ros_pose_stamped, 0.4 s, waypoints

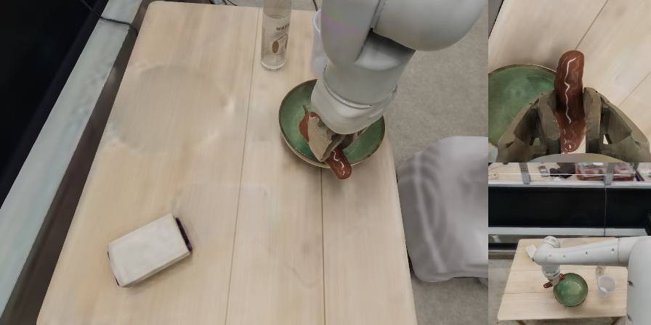R 494 74 119, 0 1 -100, 85 53 1, 30. Camera 614 338 554, 3 -46 -89, -100 -7 0
pose: {position: {x: 0.4939, y: 0.0743, z: 0.1187}, orientation: {x: 0.483, y: 0.875, z: 0.004, w: 0.000}}
gripper: {position: 0.0299}

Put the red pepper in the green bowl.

pose: {position: {x: 0.4740, y: -0.0021, z: 0.1102}, orientation: {x: 0.486, y: 0.874, z: 0.003, w: 0.001}}
gripper: {position: 0.0000}
